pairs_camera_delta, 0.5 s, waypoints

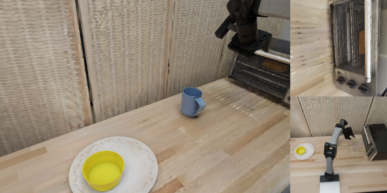R 421 -147 719, 50 32 81, 62 -78 -8, 49. Camera 497, 2 -85 -52

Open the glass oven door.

position x=+111 y=-39 z=+83 rotation rx=+2.7 ry=+13.1 rz=-14.3 grip=-1
